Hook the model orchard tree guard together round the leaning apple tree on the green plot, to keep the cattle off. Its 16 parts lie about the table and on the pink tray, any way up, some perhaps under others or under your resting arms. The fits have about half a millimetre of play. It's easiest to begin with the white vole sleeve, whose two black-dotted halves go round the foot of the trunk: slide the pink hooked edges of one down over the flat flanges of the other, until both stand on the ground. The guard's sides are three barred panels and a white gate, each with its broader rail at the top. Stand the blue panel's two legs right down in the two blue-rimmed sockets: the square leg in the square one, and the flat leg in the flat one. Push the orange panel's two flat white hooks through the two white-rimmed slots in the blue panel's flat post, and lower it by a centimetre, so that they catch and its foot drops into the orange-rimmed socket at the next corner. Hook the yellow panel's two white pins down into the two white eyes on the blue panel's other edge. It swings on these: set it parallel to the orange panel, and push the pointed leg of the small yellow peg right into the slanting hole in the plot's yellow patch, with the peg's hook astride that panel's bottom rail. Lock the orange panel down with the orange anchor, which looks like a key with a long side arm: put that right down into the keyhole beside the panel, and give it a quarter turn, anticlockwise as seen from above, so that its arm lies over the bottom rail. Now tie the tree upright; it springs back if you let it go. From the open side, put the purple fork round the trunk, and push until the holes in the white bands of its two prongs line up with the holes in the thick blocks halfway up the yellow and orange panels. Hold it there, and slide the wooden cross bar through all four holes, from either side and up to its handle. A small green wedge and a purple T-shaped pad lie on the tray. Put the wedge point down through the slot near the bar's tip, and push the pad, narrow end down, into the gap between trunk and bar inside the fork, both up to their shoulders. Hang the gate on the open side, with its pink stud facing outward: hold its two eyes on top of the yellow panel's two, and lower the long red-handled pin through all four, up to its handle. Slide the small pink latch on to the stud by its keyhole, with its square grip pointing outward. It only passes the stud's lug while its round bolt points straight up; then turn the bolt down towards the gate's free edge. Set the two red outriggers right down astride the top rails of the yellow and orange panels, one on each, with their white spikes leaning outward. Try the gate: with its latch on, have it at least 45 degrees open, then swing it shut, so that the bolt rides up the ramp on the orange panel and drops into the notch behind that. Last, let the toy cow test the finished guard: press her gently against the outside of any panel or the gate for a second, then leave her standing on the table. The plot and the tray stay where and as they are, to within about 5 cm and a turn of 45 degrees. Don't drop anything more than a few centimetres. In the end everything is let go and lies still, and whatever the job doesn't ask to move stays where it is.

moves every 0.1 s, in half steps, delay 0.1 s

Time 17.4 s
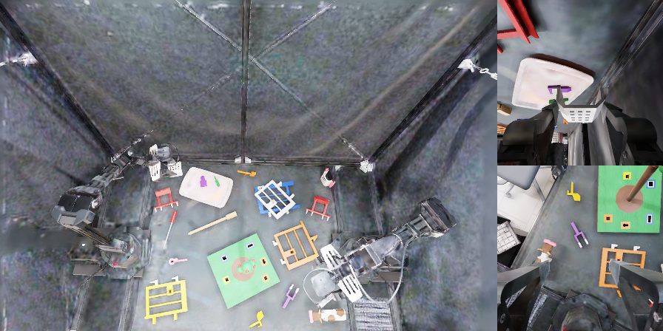C563 R563730267465592482544500410065 L432788388561578516481494598051

hold
L498498504
L498498501
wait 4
L517490493500508500490
L536482482501516502490
L551472476504522502490
L557468474505526504490
L572454466511532505490
L585446454512540506490
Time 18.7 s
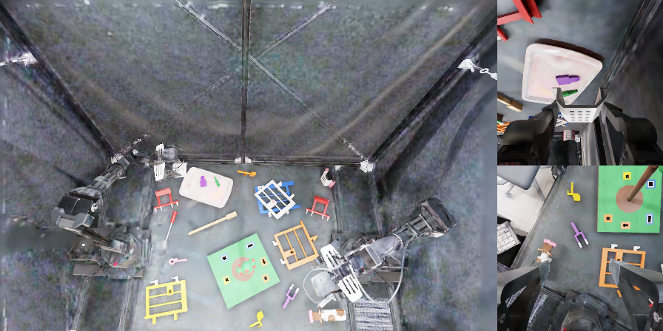C563 R563730267465592482544500410065 L442783384561579510496491600051

L584446449512540506490
L576452451512536506490
L565458456511530505490
L561460454511530505490
L560462450512530506490
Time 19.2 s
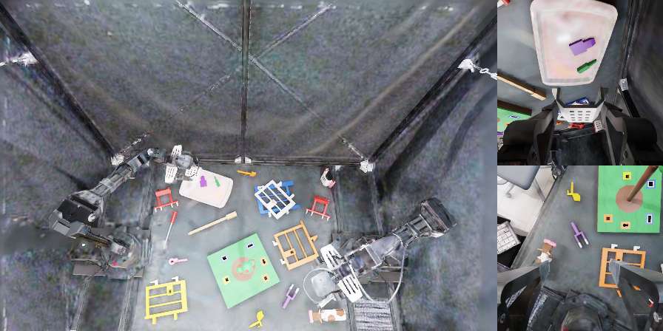C563 R563730267465592482544500410065 L458772373559581500522483596051

L557462452512530506490
L554464449511530505490
L555462446511530505490
L552464448511528505490
L550464447513528505490
